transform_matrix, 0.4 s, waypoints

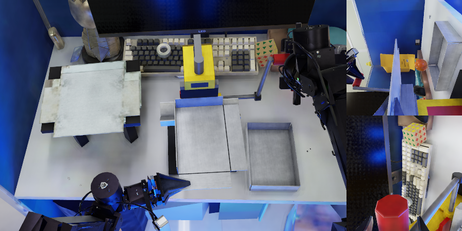R 560 -219 319, 77 1 -64, -64 0 -77, 40. L 336 26 151, 19 -98 0, 0 0 -100, 2. Camera 3 3 1011, 52 5 -85, -2 -100 -7
right matrix: 0.007 -0.643 0.766 0.560 -1.000 -0.002 0.008 -0.219 -0.004 -0.766 -0.643 0.319; gripper: 0.040
left matrix: -0.982 -0.002 0.189 0.336 -0.189 0.001 -0.982 0.026 0.002 -1.000 -0.002 0.151; gripper: 0.002

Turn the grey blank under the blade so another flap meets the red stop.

right matrix: 0.007 -0.644 0.765 0.560 -1.000 -0.002 0.008 -0.219 -0.004 -0.765 -0.644 0.319; gripper: 0.041
left matrix: -0.898 -0.001 0.439 0.298 -0.439 -0.005 -0.898 -0.008 0.003 -1.000 0.004 0.157; gripper: 0.000
